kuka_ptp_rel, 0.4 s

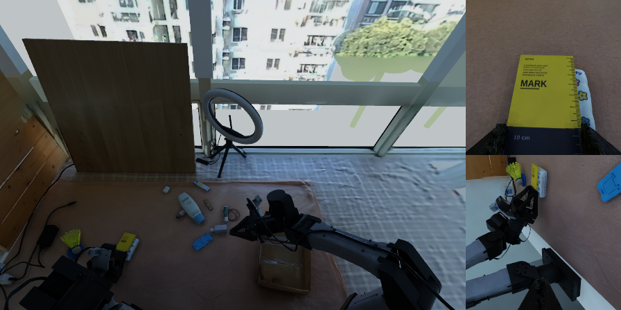R joints 40 88 52 1 -45 67, 237 38 183, 1 91 -42, -7 -42 -91, 2. L joints 65 91 20 3 59 65, 226 449 35, 86 -19 -47, -22 -98 -1, 49. Camera -89 73 902, 68 -4 -73, -3 -100 3

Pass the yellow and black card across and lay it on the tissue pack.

R: PTP_REL {A1 0.09, A2 -0.10, A3 0.17, A4 -0.50, A5 0.19, A6 -0.47}
R: GRIP(2.3)
L: PTP_REL {A1 0.06, A2 0.22, A3 -0.16, A4 0.60, A5 0.13, A6 -0.06}
L: GRIP(44.2)
